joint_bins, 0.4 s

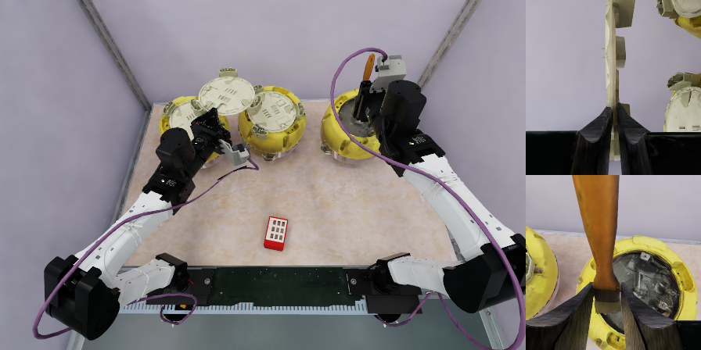R joints 16 73 68 -4 13 0, 421 -227 342, 98 5 -17, 6 -100 3, 24. L joints -23 63 46 16 5 91, 379 167 339, 88 -47 -3, -3 2 -100, 4. Camera -109 19 852, 50 3 -87, 1 -100 -4

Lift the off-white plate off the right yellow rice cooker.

150 127 134 90 129 119 0 156 130 141 117 140 127 0
